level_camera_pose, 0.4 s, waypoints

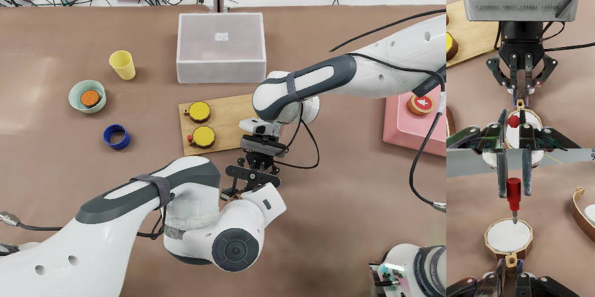R 83 851 214, -23 57 -79, -96 0 27, 14. L 65 758 173, 13 87 47, 96 0 -27, 13. Camera 867, 0 93 37, 100 0 0
R521713303477557421404500527014 L516690293513587547596500473013

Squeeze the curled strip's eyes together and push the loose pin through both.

R521711304478558421404500527000 L518691294513587547596500472000
